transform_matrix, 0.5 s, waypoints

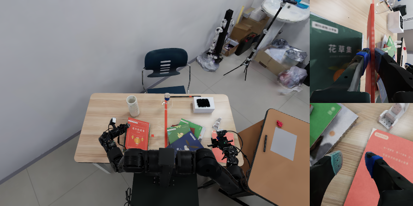R 244 -330 106, 68 16 -72, 23 -97 0, 31. L 315 261 134, 64 -64 -42, 0 -55 83, 5. Camera -174 41 1218, 53 3 -85, 3 -100 -2
right matrix: 0.698 0.228 0.679 0.244 0.164 -0.974 0.158 -0.330 0.697 0.002 -0.717 0.106; gripper: 0.031
left matrix: 0.769 -0.002 0.639 0.315 0.533 -0.551 -0.643 0.261 0.353 0.834 -0.423 0.134; gripper: 0.005

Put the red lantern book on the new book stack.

left matrix: 0.761 -0.004 0.649 0.320 0.445 -0.725 -0.525 0.274 0.473 0.689 -0.550 0.084; gripper: 0.020
